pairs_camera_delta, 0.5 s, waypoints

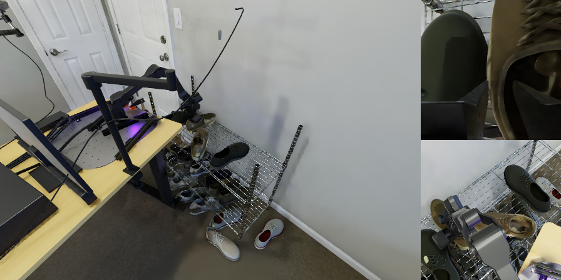R -141 -170 1407, 6 41 91, 69 64 -34, 27. Camera 610, 0 -75 -67

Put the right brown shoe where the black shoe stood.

position x=+1 y=+8 z=+22 rotation rx=+0.4 ry=-0.3 rz=+0.1 grip=-27
